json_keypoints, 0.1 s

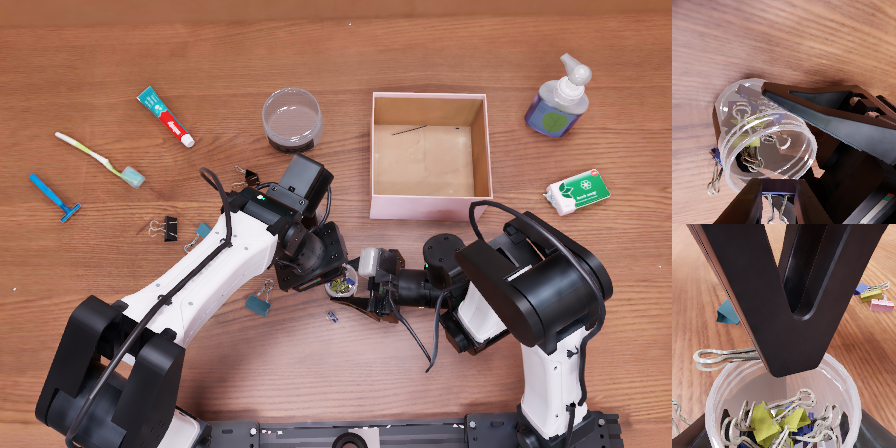R 235 21 31, 17 94 -30, 98 -18 -1, 50. L 235 34 83, -9 -42 -90, 29 -88 38, 16. Camera 25 32 908, 33 0 -94, -3 -100 -1
{"right": {"points": [214.9, -91.6, 66.8, 200.4, 27.2, 31.0, 269.2, 14.8, 30.1]}, "left": {"points": [246.2, 84.9, 191.7, 240.6, 18.5, 90.3, 230.2, 49.9, 76.6]}}

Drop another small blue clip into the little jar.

{"right": {"points": [214.8, -91.8, 66.8, 203.0, 26.6, 31.0, 266.5, 15.2, 30.1]}, "left": {"points": [248.1, 83.9, 188.7, 241.9, 19.9, 86.2, 233.1, 46.2, 74.8]}}
